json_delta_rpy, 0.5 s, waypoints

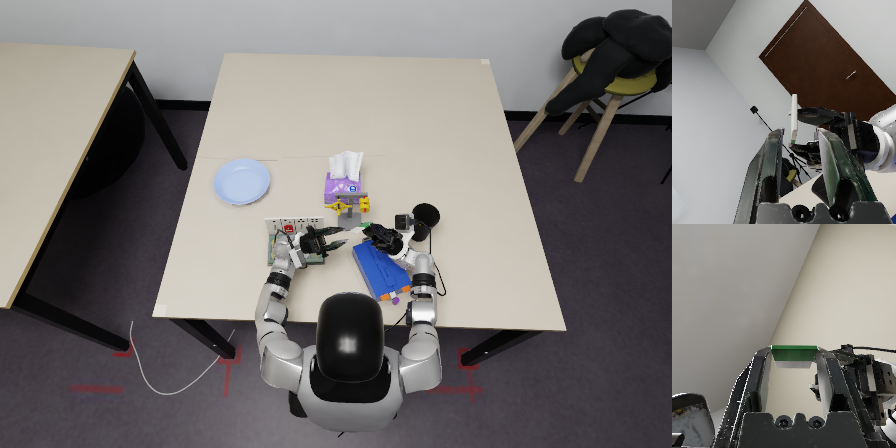R 338 -44 247, 20 72 67, 39 56 -73, 31. L 312 18 244, 4 -89 45, -68 -35 -65, 24. Camera -117 40 1077, 48 0 -87, 2 -100 1

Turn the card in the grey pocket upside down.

{"right": {"position": {"x": 0.5, "y": 0.3, "z": -0.9}, "rotation": {"roll": -0.2, "pitch": 0.1, "yaw": 0.0}, "grip": 0.00}, "left": {"position": {"x": 4.1, "y": -27.1, "z": 15.1}, "rotation": {"roll": -0.3, "pitch": -0.2, "yaw": 0.0}, "grip": 0.28}}
